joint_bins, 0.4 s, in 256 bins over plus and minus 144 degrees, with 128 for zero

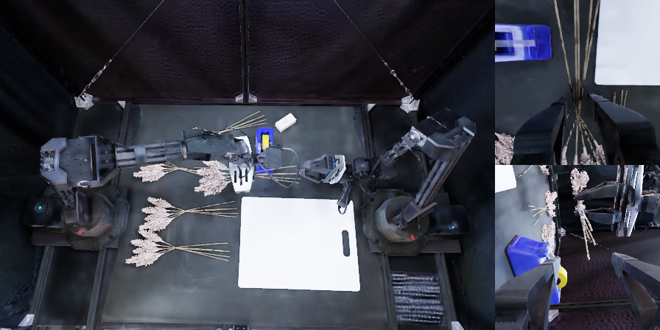R joints -60 18 70 -60 -92 -88, 134 -170 122, -2 100 4, 0 -4 100, 54. L joints 15 20 -6 -3 62 12, 113 -9 125, 2 -24 -97, -100 -5 0, 20. Camera -168 -18 971, 34 1 -94, 2 -100 0

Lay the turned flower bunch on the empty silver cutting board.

126 128 128 127 128 144 254 117 131 124 129 128 118 0
